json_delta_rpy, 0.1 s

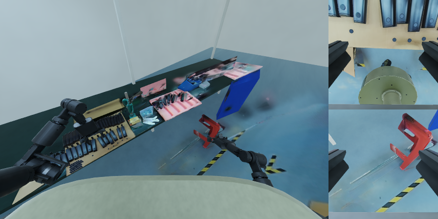R 608 -411 50, 76 1 -65, 2 -100 1, 78. L 527 479 138, 0 1 -100, 63 -78 0, 78. Base. Camera 116 -1 820, 73 0 -68, 0 -100 0

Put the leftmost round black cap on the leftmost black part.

{"base": {"forward": 4.7, "left": 1.9, "turn_left": -0.5}}
